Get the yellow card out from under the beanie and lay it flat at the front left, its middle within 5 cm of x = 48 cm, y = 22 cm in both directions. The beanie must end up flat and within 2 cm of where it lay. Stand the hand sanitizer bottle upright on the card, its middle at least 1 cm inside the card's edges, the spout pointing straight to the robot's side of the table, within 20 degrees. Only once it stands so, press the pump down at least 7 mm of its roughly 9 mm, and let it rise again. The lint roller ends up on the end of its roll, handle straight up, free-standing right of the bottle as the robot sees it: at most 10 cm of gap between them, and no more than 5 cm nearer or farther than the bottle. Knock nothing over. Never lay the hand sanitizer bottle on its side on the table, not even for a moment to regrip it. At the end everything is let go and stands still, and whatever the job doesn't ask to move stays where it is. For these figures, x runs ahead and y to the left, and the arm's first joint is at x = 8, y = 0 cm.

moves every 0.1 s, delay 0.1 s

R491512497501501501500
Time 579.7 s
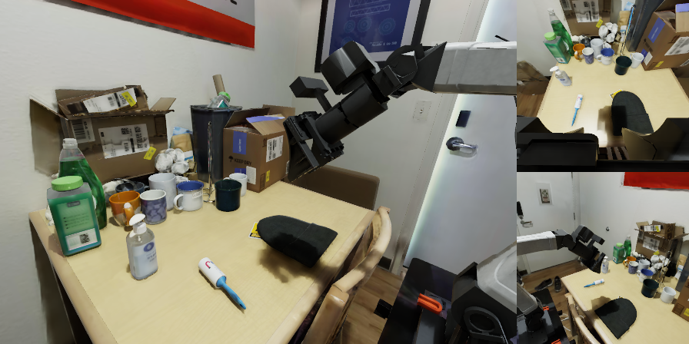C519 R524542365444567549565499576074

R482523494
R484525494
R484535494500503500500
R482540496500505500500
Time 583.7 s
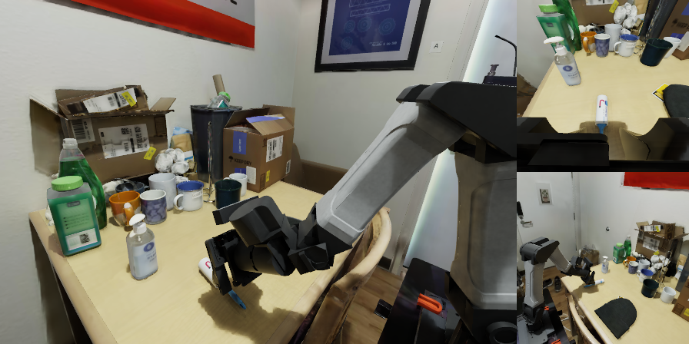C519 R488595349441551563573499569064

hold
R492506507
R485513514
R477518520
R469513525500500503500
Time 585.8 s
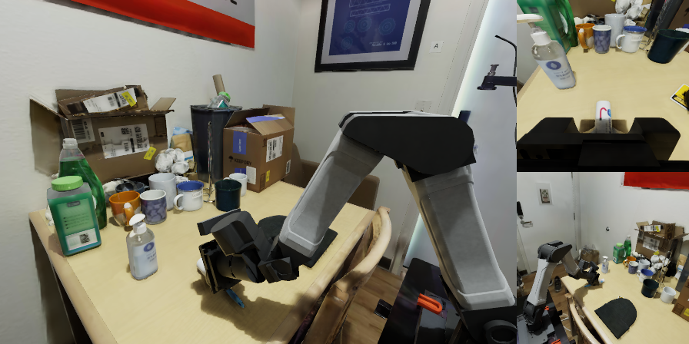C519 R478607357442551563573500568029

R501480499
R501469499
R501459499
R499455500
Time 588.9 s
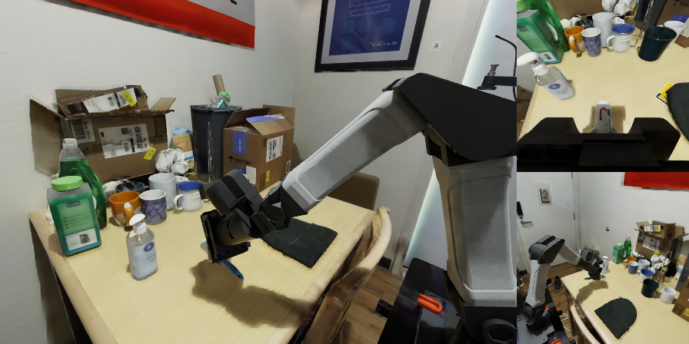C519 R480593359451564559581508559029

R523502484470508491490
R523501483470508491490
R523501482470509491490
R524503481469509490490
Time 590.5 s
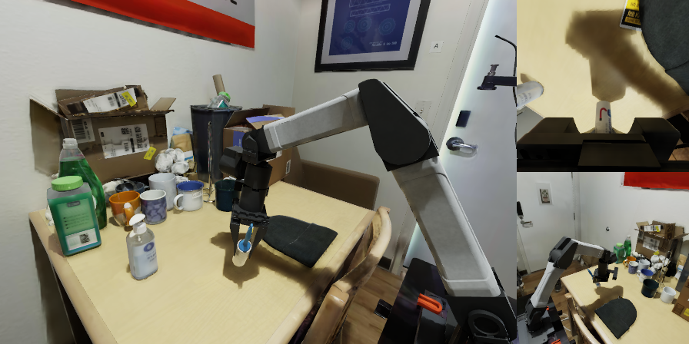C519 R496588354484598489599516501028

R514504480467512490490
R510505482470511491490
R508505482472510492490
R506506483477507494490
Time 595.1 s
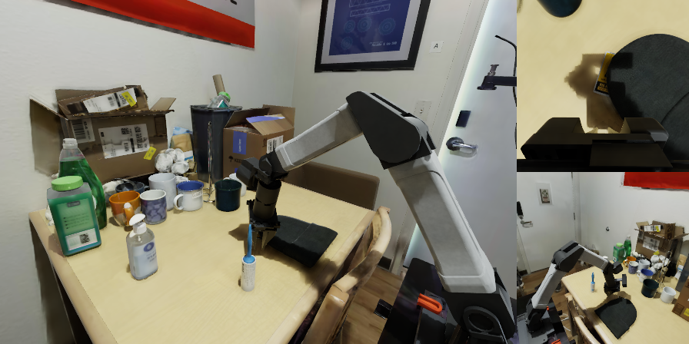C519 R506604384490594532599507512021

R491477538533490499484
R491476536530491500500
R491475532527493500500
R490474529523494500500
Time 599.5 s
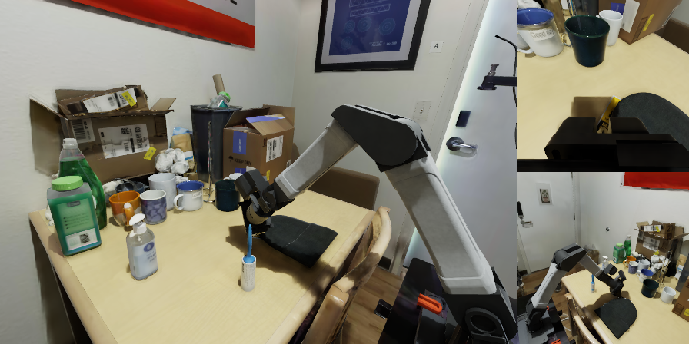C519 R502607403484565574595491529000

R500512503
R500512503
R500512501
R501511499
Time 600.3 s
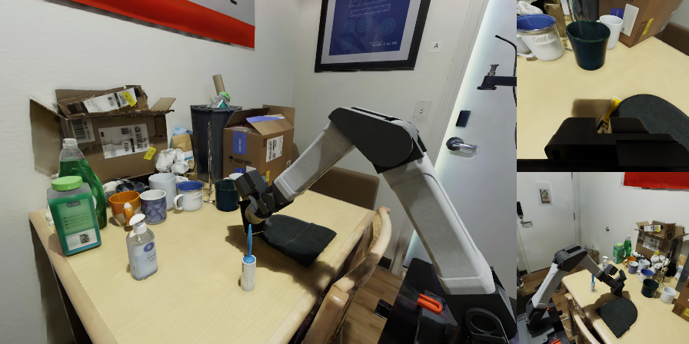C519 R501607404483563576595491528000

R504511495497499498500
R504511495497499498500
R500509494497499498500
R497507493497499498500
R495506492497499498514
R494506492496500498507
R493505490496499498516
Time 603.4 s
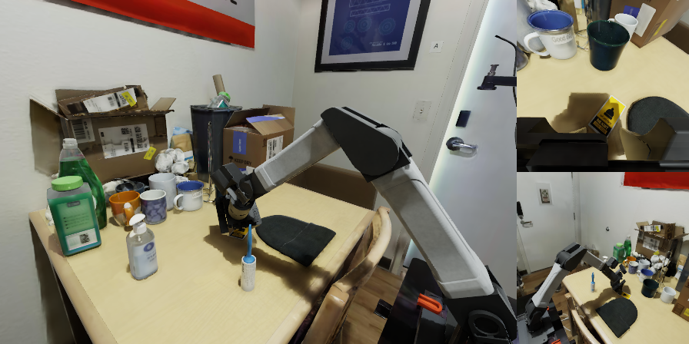C519 R490603401486568572595488529061

R503478507502520507494
R508485507502523506486
R513493506501525504495
R515498504500524502489
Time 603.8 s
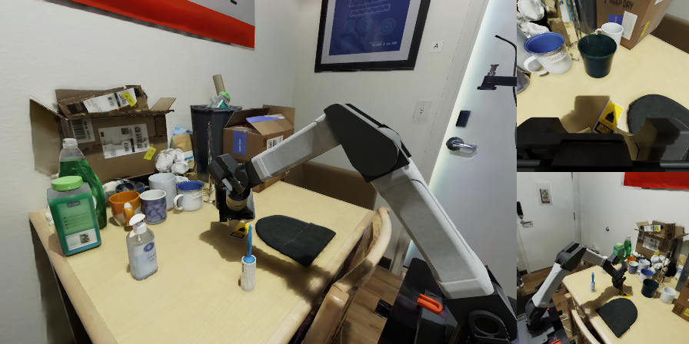C519 R489598403492567574599496514043

R516499503500522502500
R515496503501519501493
R513494504502516501500
R509492504502511501500
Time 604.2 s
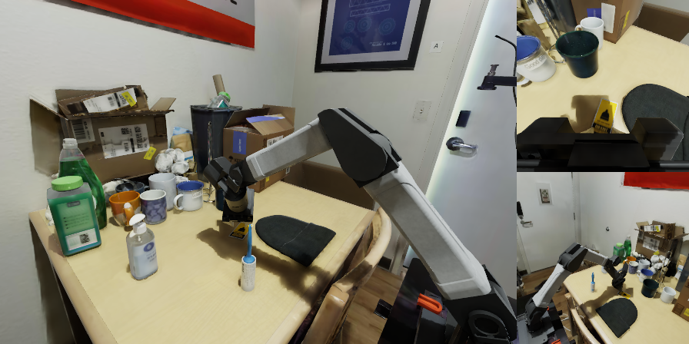C519 R491599403505568573600498496033

R507492504503508500500
R506491504503505500500
R504491504503504500500
R504491505503503500500
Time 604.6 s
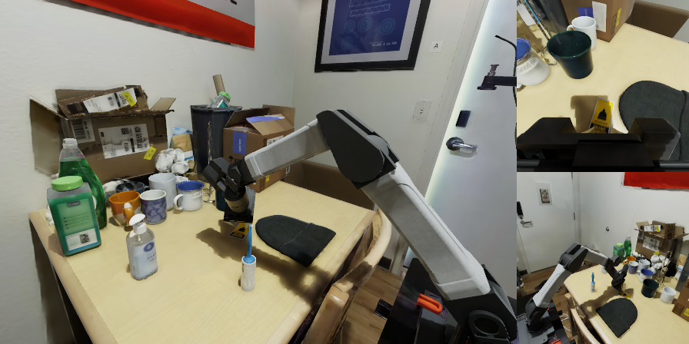C519 R492600403508569572600498490033

R502491504503503500500
R500492503
R499493502
R500496501
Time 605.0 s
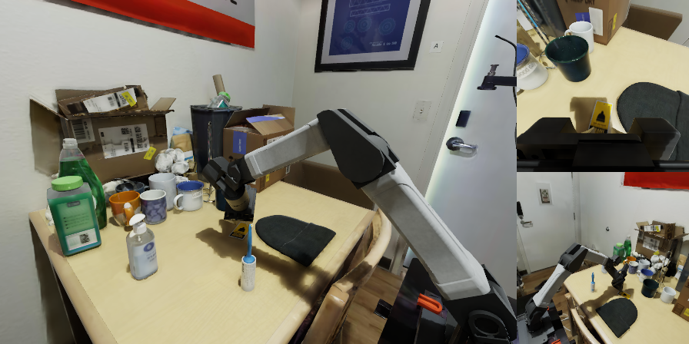C519 R493598404511567574599498488033

R501498500
hold
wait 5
R501501508500499500490
R501502517500499500490
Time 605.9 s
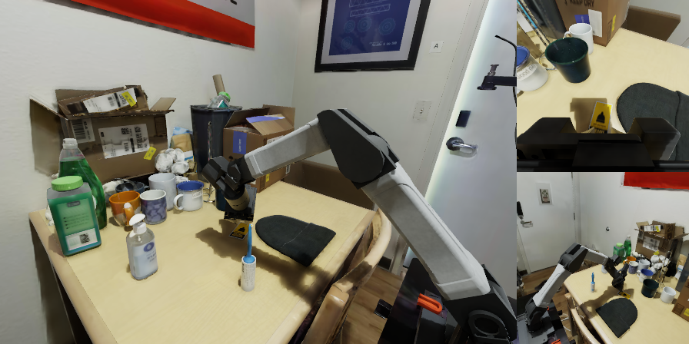C519 R493598404511566574599498487029

R502505528500499501483
R502508537500499501489
R501514528498498500494
R499521521498497499496
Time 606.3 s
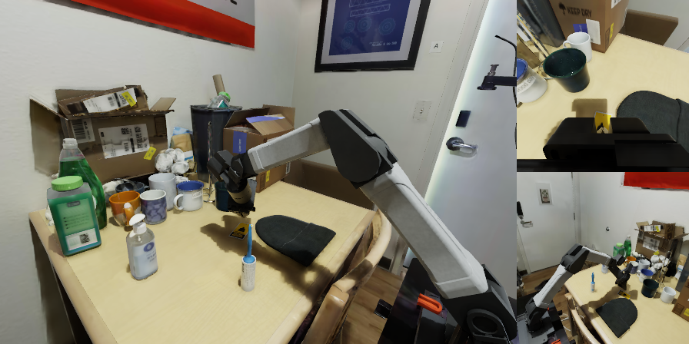C519 R495595412512565575599500485005

R496524516497496499491
R492525512498496500500
R490526508498496501500
R493522506499497501500
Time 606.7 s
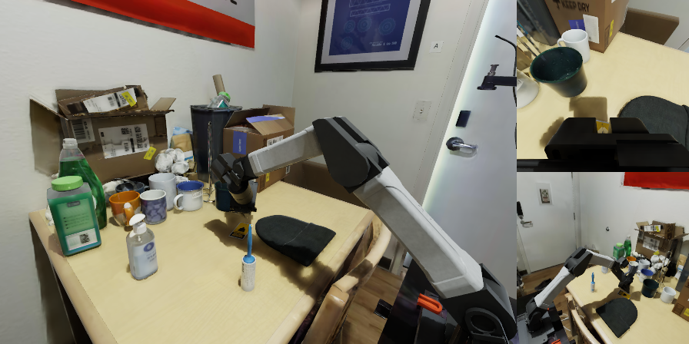C519 R495600416513566574599497485000

R494521506499497502500
R494519506499497502500
R495521505499497502500
R496524504
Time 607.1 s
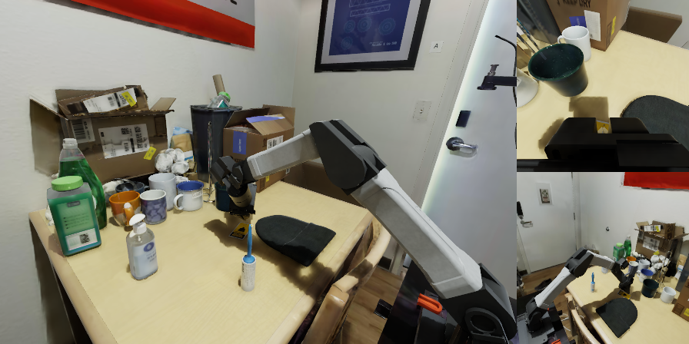C519 R495601416512566575599499486000

R498527502
R499529501498498499500
R500528500497498499500
R501526500497498499500
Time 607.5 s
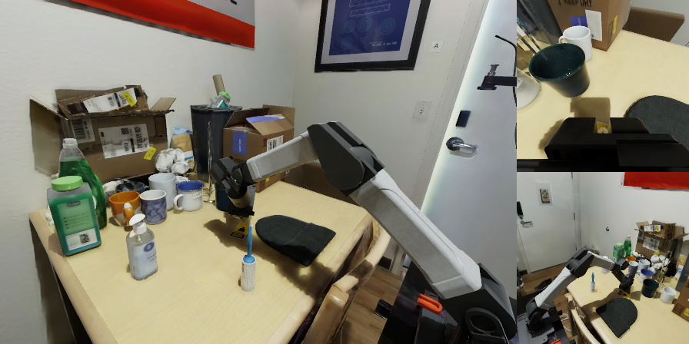C519 R494603417511565575599500486000

R501523500497498499500
R500520500498498499500
R500519500498498500500
R500519500498498500500
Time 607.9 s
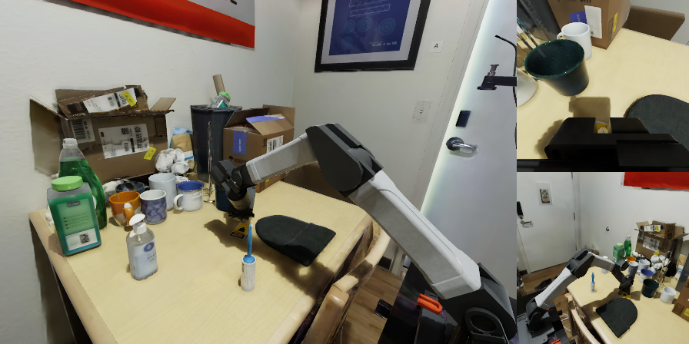C519 R494605417511565575599499486000

R501518499498498499500
R503515499498498498500
R503510498
R503510498
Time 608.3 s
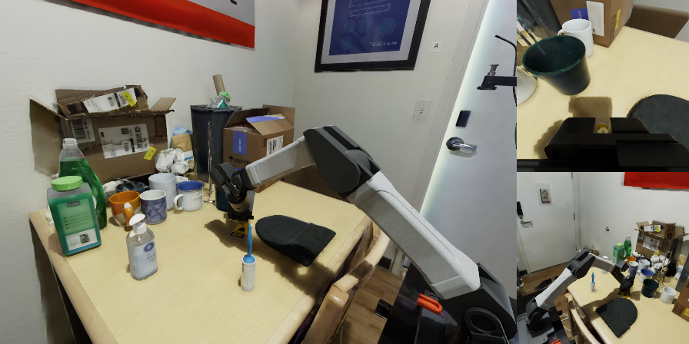C519 R493607418510565575599500487000

R503509497
R503509497
R503509497
R503509497
R504508497
R504508497
R504508497
R504508497
R501508490
R498507483
R491507472498499499500
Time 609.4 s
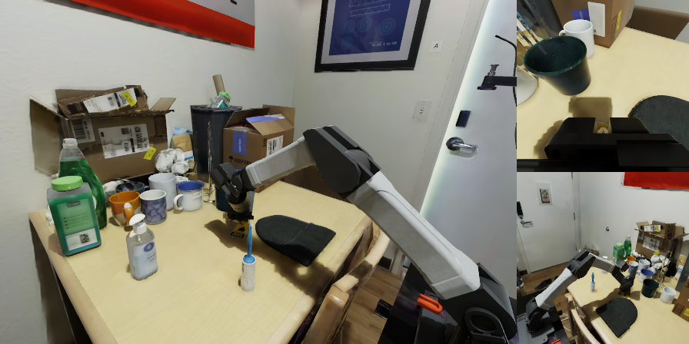C519 R493607418510564576599500488000

R485507461497497499500
R479507450495495499500
R472508438493492499500
R473508440491491499500
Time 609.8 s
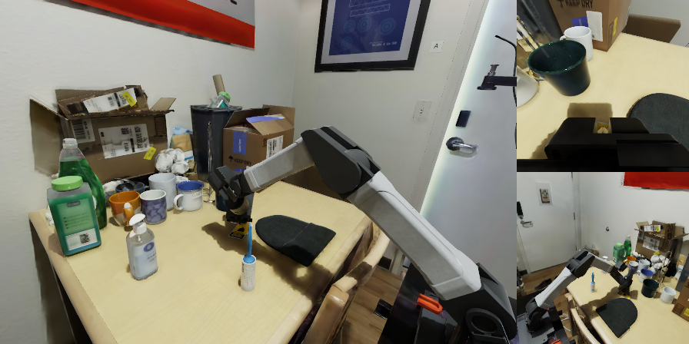C519 R492607416512560579599500485000

R472508436490490499500
R473507434489489499500
R479508441489491499500
R478508436489489498500
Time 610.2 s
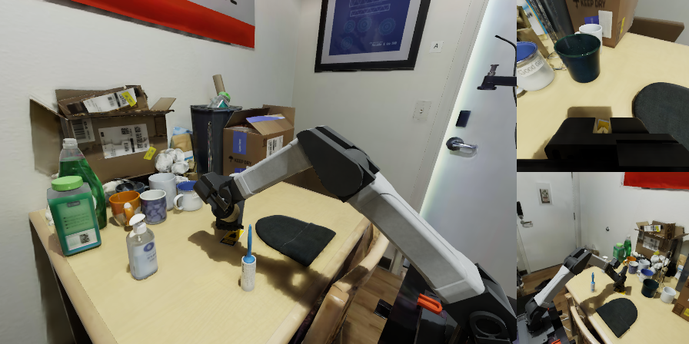C519 R485607406508558581599500490000

R478507432489489498500
R482508438488490498500
R482508434488489498500
R483508431488489498500
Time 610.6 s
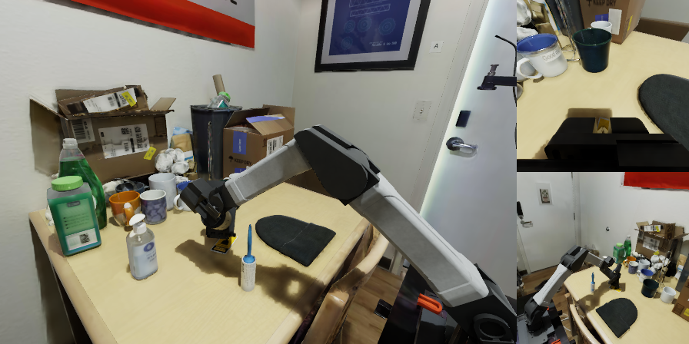C519 R480607397504558582600500495000

R487508438488490498500
R485508434489490497500
R485508431489489497500
R489508437488490497500
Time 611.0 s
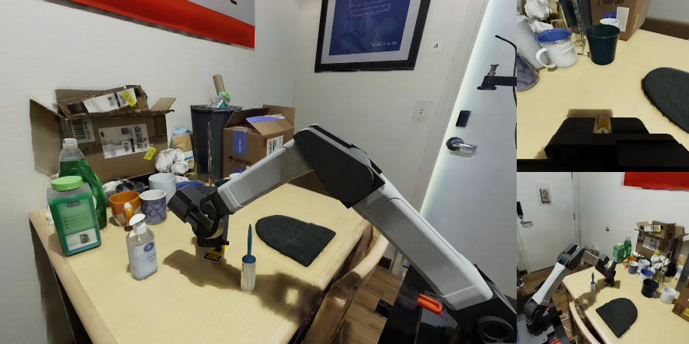C519 R475607387500558582600501499000

R490508432488489497500
R490508429488489497500
R494508437488491497500
R495507433488491496500
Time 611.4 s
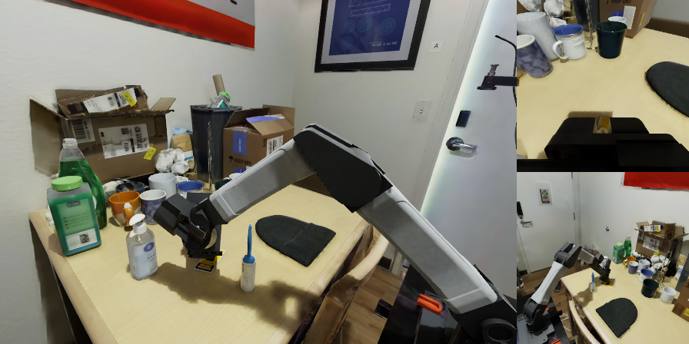C519 R472607377496557582600501505000

R498507429488491496500
R501508436488492496500
R504508431488492496500
R508508429488493496500
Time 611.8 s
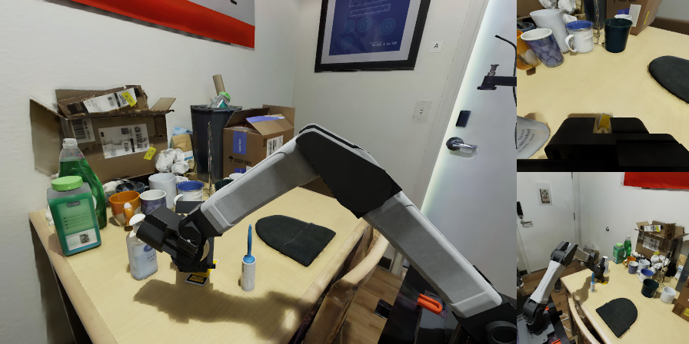C519 R469607366492557582600501508000

R510508438488494495500
R513507435488494494500
R518508433488495494500
R518507440488495494500
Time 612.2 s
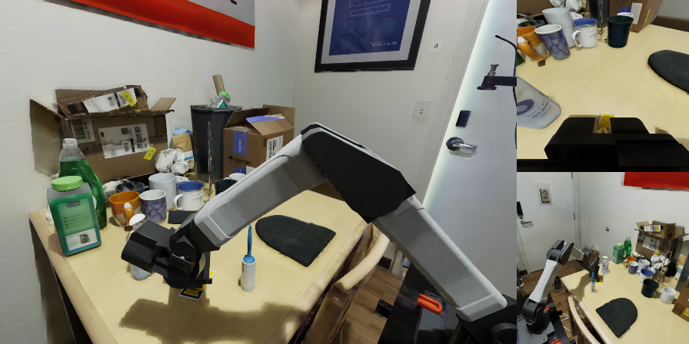C519 R469606356490557582599502510000

R519507439488495494500
R520507441489496494500
R521507445489497494500
R520507448489496493500
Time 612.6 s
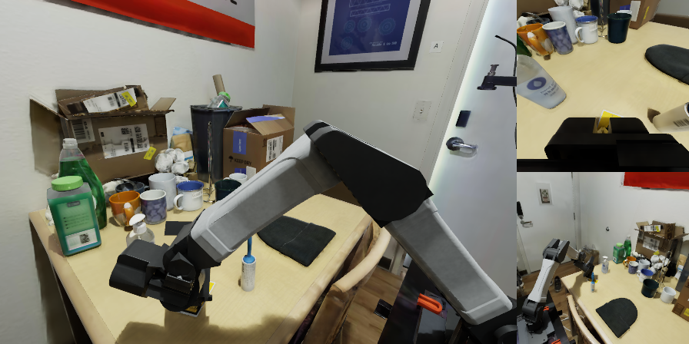C519 R471606346489557581599503512000

R520507452489496493500
R520507454488497493500
R517498460488497493500
R515490465489496493500
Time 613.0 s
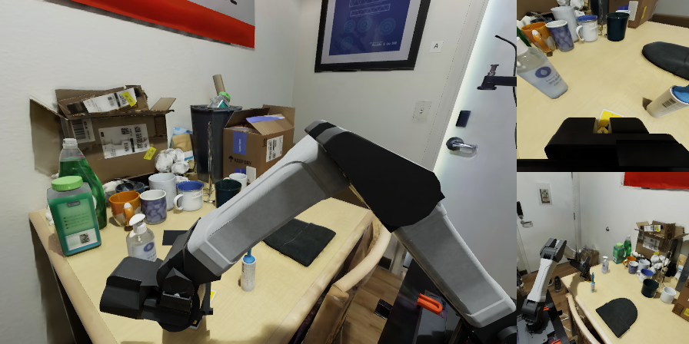C519 R472606340488557581599504512000

R512481469489496493500
R509473473489497494500
R506469476491497496500
R502464480493498499500
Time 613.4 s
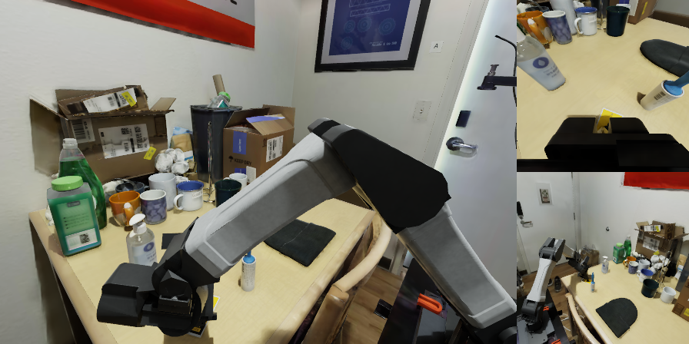C519 R475606336491561578599498513000

R499465483495498501500
R495465485496498503500
R493465487497498505500
R491465488497499506500
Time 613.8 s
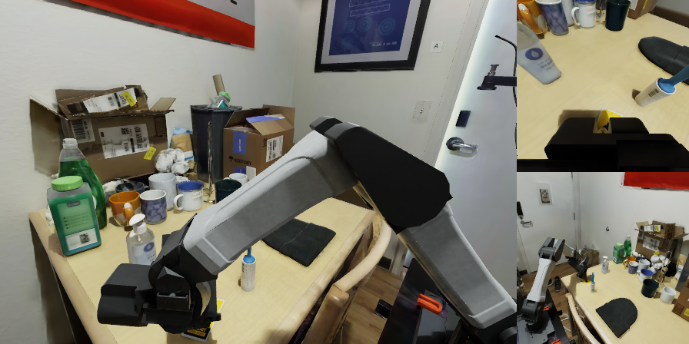C519 R478606334494565576599493513000

R491463484498499506514
R491460481498499506509
R490459481499499508517
R489458484500500509500
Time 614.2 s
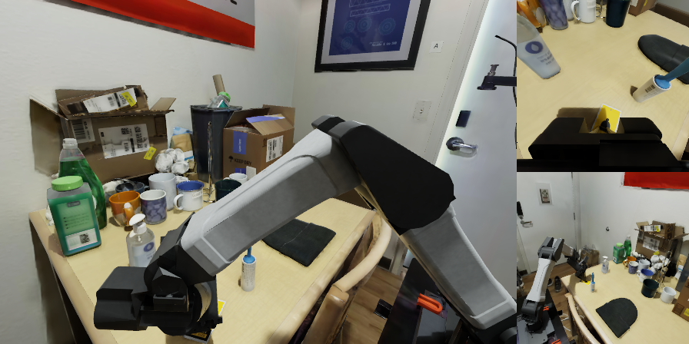C519 R479606330495567574598490515012

R488459489501500510511
R487460492502501510500
R487462495502501510500
R486464496502501510500
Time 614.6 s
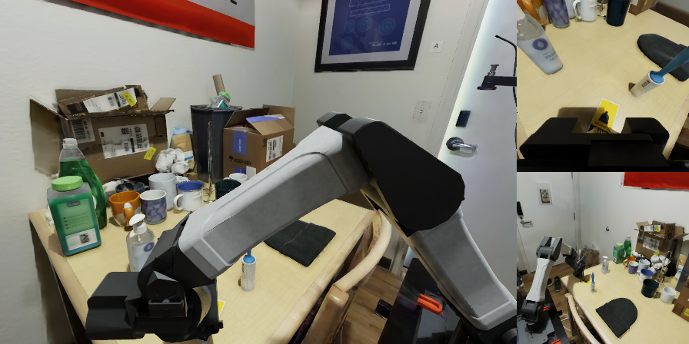C519 R480604327496568573598490515022

R486465498502501510500
R485465498502500510500
R484465498502500510500
R484465498502500510500
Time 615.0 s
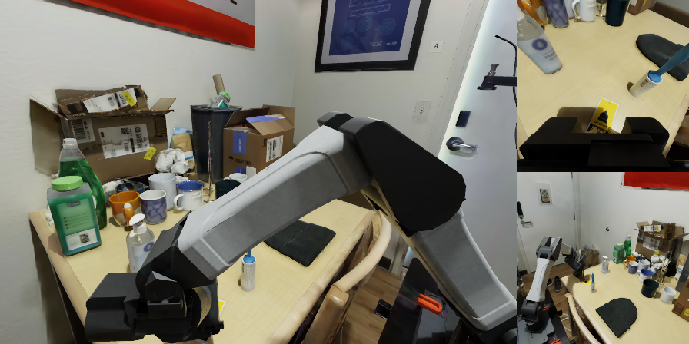C519 R480603327496568573598490515022

R486468498502500510500
R491476500502500507500
R497489502502500503500
R500500504
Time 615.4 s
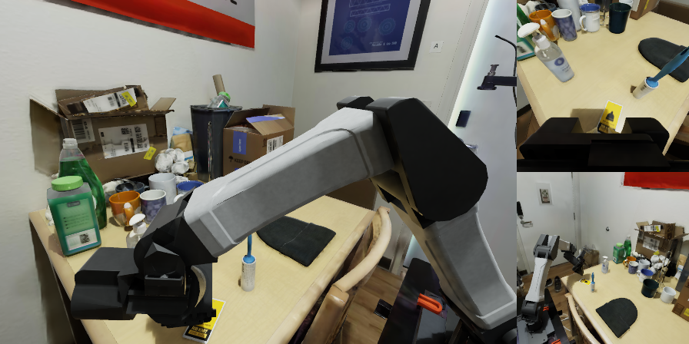C519 R476594325489567573599500515022

R503505503
R503506503
R503506502
R503506502
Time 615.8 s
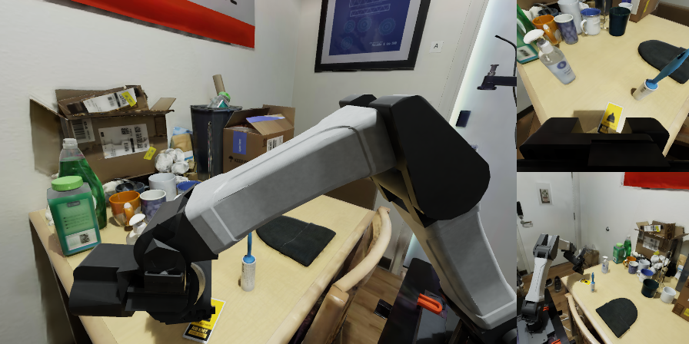C519 R475593326489566574599500515022

R503506501
R502506501
R502506500
R502506500
R502506500
R490502509503497499512
R478498517505493500512
R466493523506490501523
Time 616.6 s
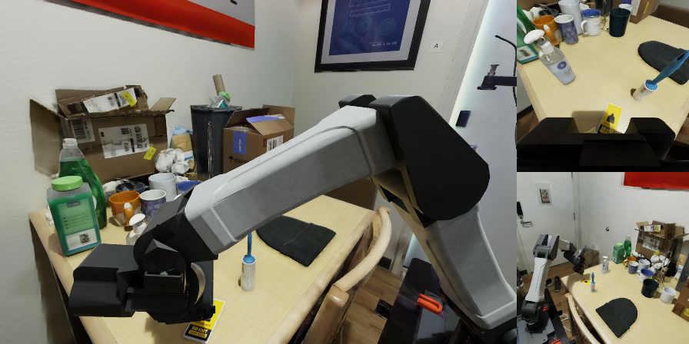C519 R475594326488566575599499517032

R455487528507488504516
R449481529508487506508
R448479528508486506513
R448480527509485505515
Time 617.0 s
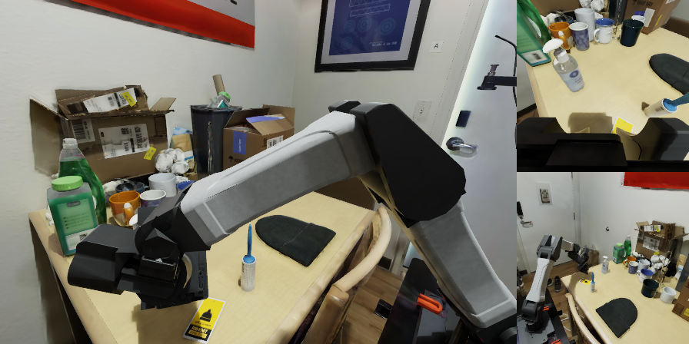C519 R467592334481561577597497526055

R453482524508487505508
R457484522507488504505
R462485519506489504507
R466485517506490504500
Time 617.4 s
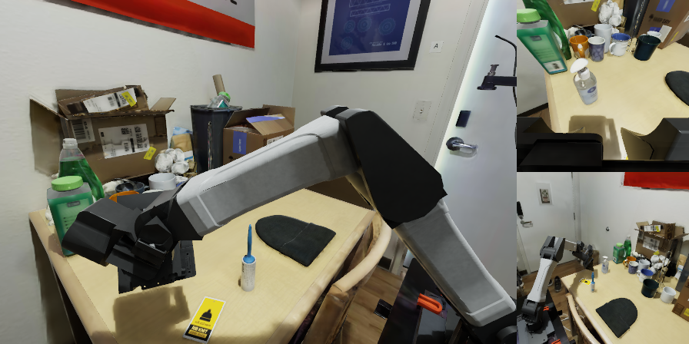C519 R456589341471556578593497537072

R470487514504491504500
R474489510503493504500
R476491507502494504500
R478492506501494504500
